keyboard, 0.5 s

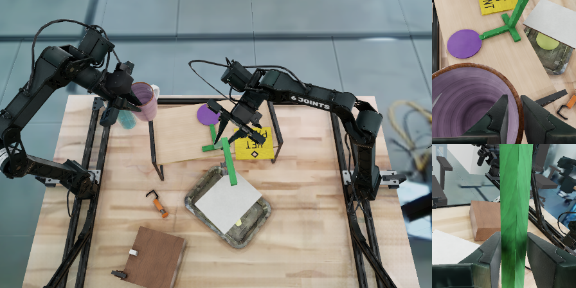R 3 791 372, -59 28 -76, -81 -29 52, 20. L -226 758 471, 66 74 -9, -17 3 -99, 10. Camera 1072, -1 91 43, 100 1 0

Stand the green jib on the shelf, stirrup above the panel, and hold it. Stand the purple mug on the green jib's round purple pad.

R> x11 L> d112 f15 w34 e13 x10
